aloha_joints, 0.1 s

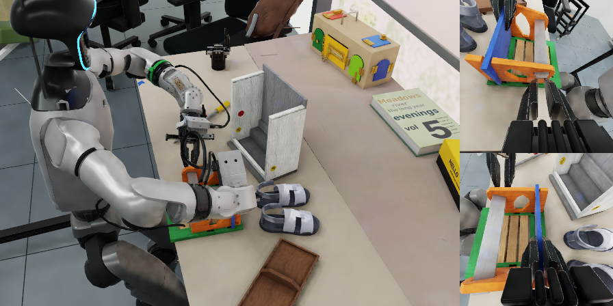R joints -71 -69 87 19 54 -9 59, 291 -118 65, -1 74 -68, 100 1 0, 6. L joints -55 51 -59 -10 -56 34 -43, 222 -10 61, -15 -81 -57, -96 -1 26, 10. Camera 159 -756 767, 16 73 -67, 98 -21 0
[-0.958, 0.893, -1.033, -0.178, -0.974, 0.589, -0.743, 0.13, -1.246, -1.203, 1.525, 0.324, 0.942, -0.166, 1.027, 0.08]

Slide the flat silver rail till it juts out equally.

[-0.946, 1.018, -1.018, -0.199, -0.962, 0.534, -0.841, 0.13, -1.246, -1.201, 1.527, 0.325, 0.942, -0.165, 1.029, 0.30]
